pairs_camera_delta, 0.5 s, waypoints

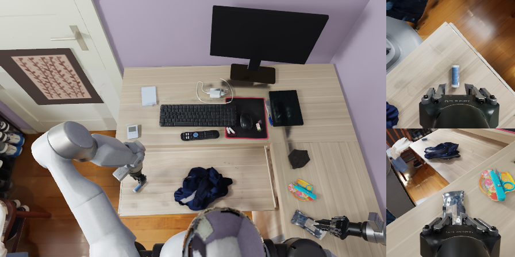R 513 396 1136, -68 10 72, 53 -61 59, 17. L -254 253 1288, -6 53 85, -76 -57 30, 42. Camera 1314, -1 -46 -89

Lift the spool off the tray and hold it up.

R: position x=+9 y=-3 z=-14 grip=+1 | L: position x=-3 y=+17 z=+24 rotation rx=+0.2 ry=-0.1 rz=+0.0 grip=+1
